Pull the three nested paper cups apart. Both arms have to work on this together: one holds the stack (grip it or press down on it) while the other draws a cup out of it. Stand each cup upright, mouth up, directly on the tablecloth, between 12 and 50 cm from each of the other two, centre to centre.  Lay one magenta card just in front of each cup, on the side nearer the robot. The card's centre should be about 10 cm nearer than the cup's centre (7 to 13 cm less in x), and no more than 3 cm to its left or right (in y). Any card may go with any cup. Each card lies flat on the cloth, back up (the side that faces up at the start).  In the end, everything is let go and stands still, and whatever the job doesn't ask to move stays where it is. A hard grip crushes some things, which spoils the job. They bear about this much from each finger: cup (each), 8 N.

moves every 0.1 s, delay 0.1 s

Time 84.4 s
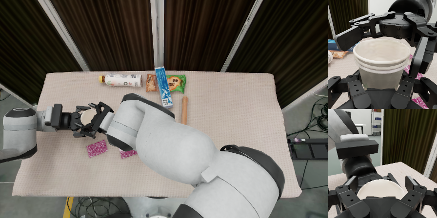C567 R417693325414525544545497589085e526594245 L431707321597523506506500400055e391597249

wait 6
R500500500500500501482
R500500500500500501482
R500500500500500501483
hold
hold
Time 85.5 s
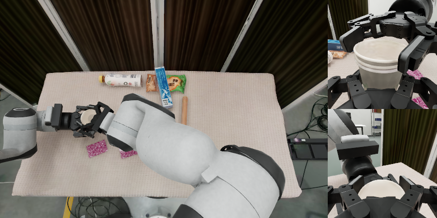C567 R417692325413524544545497589067e526594245 L431707321597523506506500400055e391597249

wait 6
R500500500
R500498500
R500496500
R500493500
R499489500
R499485500
R499485500
R500485500
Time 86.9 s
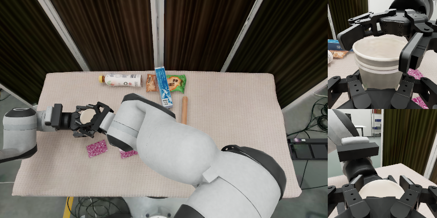C567 R417691325413523544545498589067e527593245 L431707321597523506506500400055e391597249

R501486499
R501486499
R502486499
R502488499
R502491499
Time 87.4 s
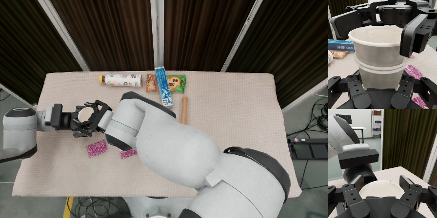C567 R416687325413522544545497589067e527592244 L431707321597523506506500400055e391597249

R502495498
R502497498
R502498498
R502497499
R501496499
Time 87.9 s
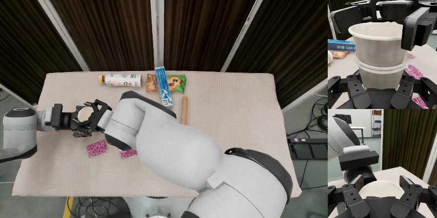C567 R417686325413523544545497589067e527591243 L431707321597523506506500400055e391597249

R501496499
R500498499
hold
R500502499
R499502499
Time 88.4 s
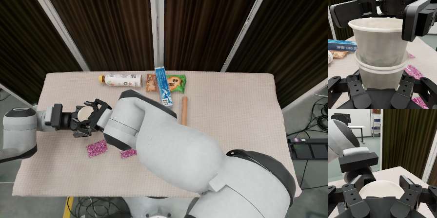C567 R417685325414524545545498589067e528590242 L431707321597523506506500400055e391597249

hold
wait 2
R499492500
R498482500
R498470500
R498460500
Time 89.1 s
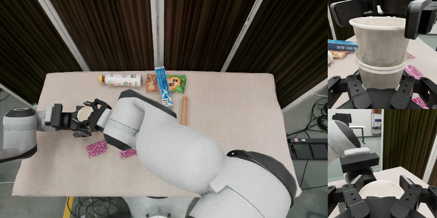C567 R417683325413524544545498589067e528589241 L431707321597523506506500400055e391597249

R499454500
R500452500
R515461501
R529470501e525481486
R537481501e527482488
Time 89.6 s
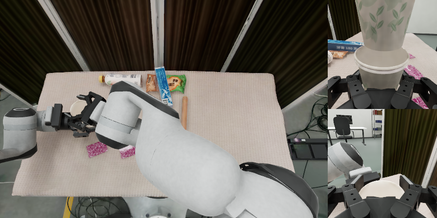C567 R417668325413524544544498590067e531583235 L431707321597523506506500400055e391597249

R545493501499501501500
R548501499
R548505497
R534503494
R530509494500499503500
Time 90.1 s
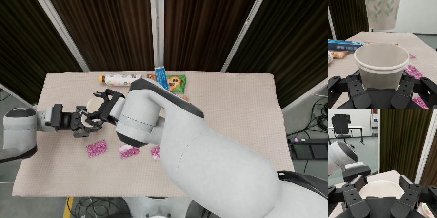C567 R433667326414525544546498589067e539578232 L431707321597523506506500400055e391597249

R528515495501499503500
R531523496501499504500e515501507
R525518499501500503500e514502508
R523523501502500503500
R518528503502500503500
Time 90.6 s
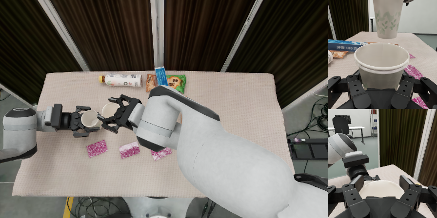C567 R445674324413524544545501589067e544577232 L431707321597523506506500400055e391597249

R516536503502499503500
R510531504502499502500
R510535506503500502500
R509538507503500502500
R509539507503500503500
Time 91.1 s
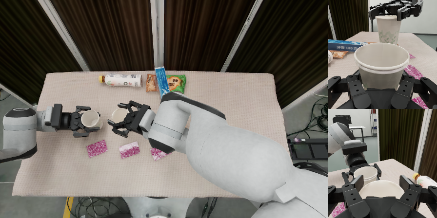C567 R451685323413524543545502589067e546580237 L431707321597523506506500400055e391597249

R508540507503500502500e508526535
R506538508503501502500e508527533
R504532509503501502500
R501525510504501502500
R498518511504500502500
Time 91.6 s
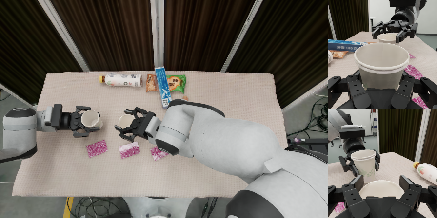C567 R455699322413524543545503589067e548586245 L431707321597523506506500400055e391597249

R497514512504500502500
R497512513504501502500
R498512513504501502500
R499513513504501501500
R499514513504501501500
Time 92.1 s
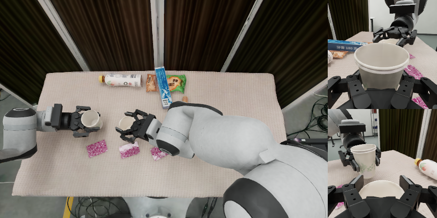C567 R454703321412523542544503590067e548589249 L431707321597523506506500400055e391597249

R499514513504501501500
R499512512504501501500
R498509512504501501500
R498507512504501501500
R498505512504501501500
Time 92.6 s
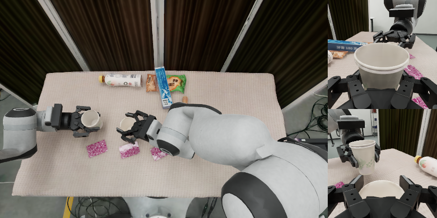C567 R454706322413523542544503590067e548591251 L431707321597523506506500400055e391597249

R498504512504501501500
R498504511504501501500
R499505510503501501500
R499505507
R499503504
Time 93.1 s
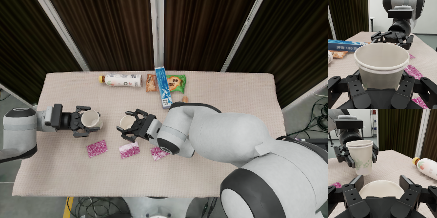C567 R454707324413521544545501589067e549593252 L431707321597523506506500400055e391597249

hold
R499498499
R500498498
R500498498
R500498498
R500498498
R500498498
R500498498
R501498499
R501498499
R501498499
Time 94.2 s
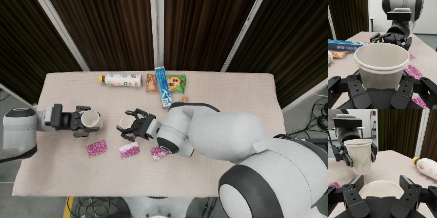C567 R454708325412521544545500589067e548594253 L431707321597523506506500400055e391597249

R501498499
R501499499
R502500499
R502500498
R501501499
hold
